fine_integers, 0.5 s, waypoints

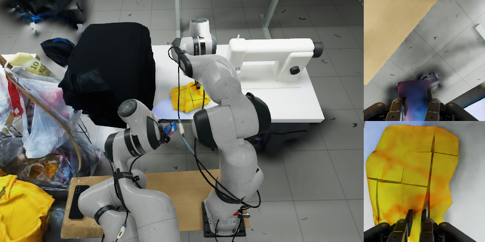R 552 -122 806, -18 -2 -98, 94 29 -18, 18. L 260 51 806, 15 -24 -96, 71 70 -7, 31. Camera -149 -38 1696, 48 1 -88, -2 -100 -2
55205,-12192,80598,-17816,-24124,1859,1757,26018,5142,80580,11008,26864,-2429,3086

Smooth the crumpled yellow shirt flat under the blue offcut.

55099,-12234,80549,-17821,-24093,1925,1816,26033,5161,80582,10997,26871,-2440,0
